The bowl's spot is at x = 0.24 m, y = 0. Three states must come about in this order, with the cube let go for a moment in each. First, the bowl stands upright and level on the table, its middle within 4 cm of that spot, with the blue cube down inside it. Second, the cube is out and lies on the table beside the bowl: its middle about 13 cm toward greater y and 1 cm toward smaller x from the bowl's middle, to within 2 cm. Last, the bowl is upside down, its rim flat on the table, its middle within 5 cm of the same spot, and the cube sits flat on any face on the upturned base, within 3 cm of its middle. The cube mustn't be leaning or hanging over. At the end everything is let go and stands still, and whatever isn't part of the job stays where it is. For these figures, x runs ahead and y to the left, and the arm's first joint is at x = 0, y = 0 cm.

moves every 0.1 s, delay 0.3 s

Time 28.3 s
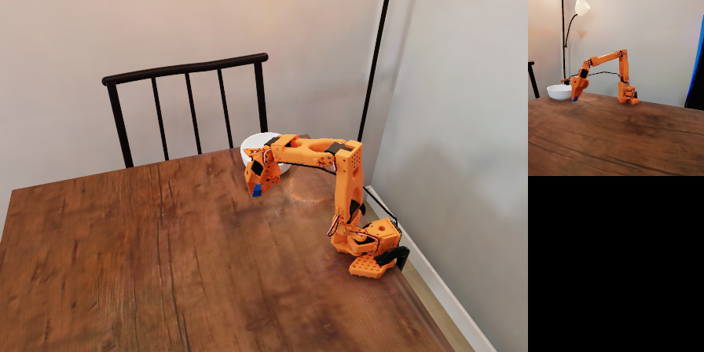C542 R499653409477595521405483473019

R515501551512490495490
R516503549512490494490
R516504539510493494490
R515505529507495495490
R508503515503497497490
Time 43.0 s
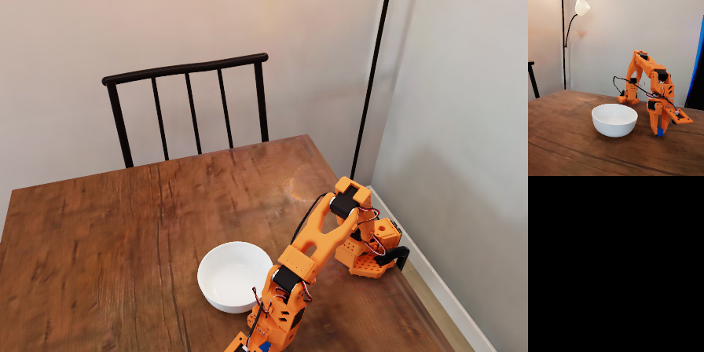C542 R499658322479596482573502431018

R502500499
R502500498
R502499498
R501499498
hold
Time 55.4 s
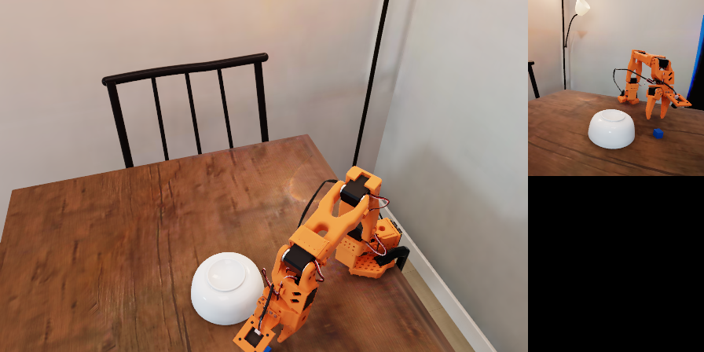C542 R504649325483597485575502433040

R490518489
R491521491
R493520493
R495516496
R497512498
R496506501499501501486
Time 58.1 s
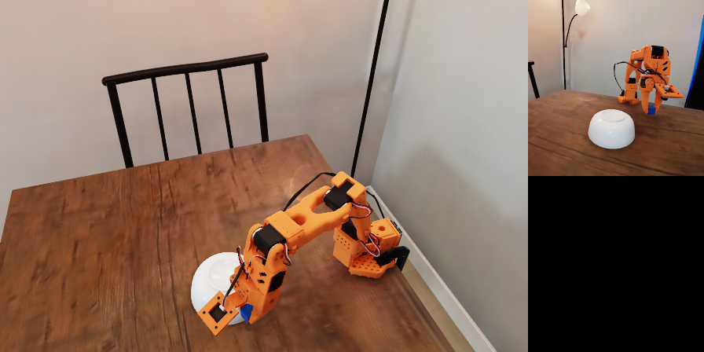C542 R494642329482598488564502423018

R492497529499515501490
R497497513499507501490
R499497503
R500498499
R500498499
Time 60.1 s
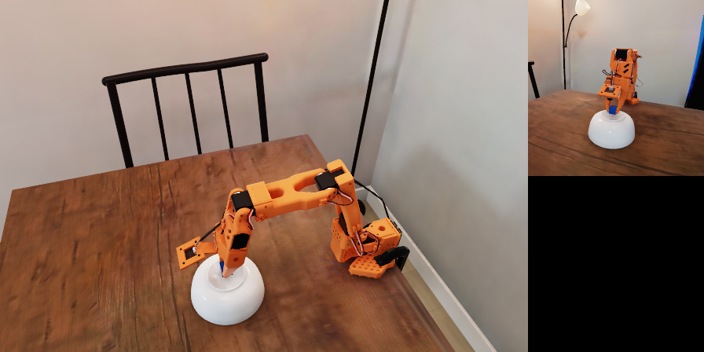C542 R484645353479598496528502404018

hold
hold
hold
hold
hold
hold
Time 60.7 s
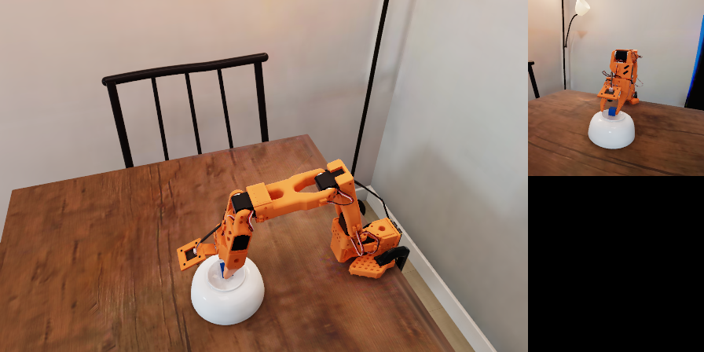C542 R484646353479598496528502404035

hold
R503485498
R507471497500498500500
R517472502498499505506
R527482506498499507506
R533490510498500506506
R533492510498500507500
R529494509498500506500
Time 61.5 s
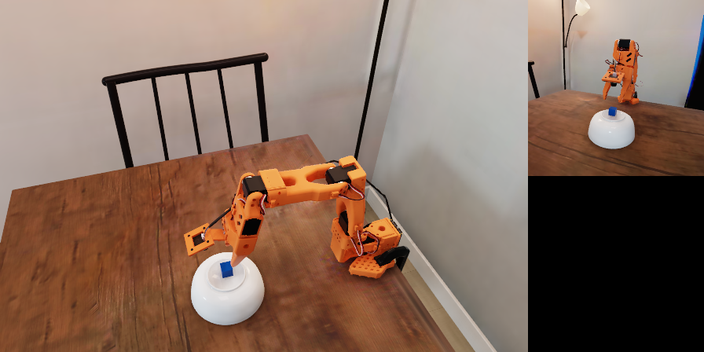C542 R489637354477597495528502404039

R525495508498501506500
R515497505499501503500
R504499502
hold
hold
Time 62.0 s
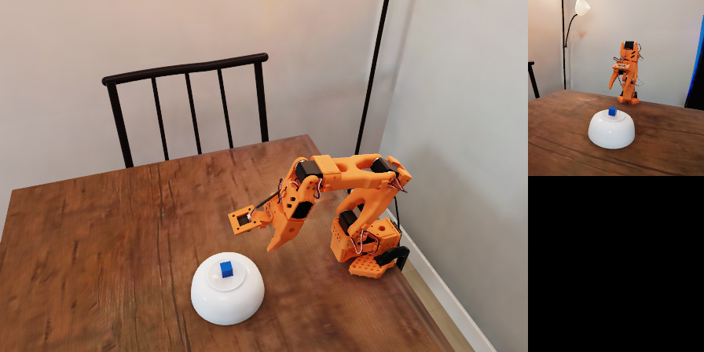C542 R502634358466594491528501404043

hold
hold
hold
hold
hold
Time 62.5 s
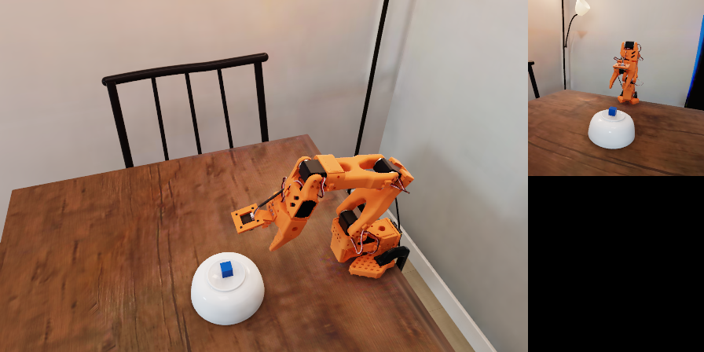C542 R503633358465593491528501404043

hold
hold
hold
hold
hold
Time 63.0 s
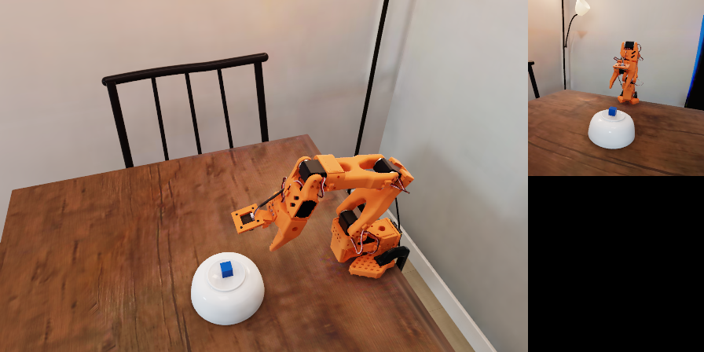C542 R503633358465593491528501404043

done
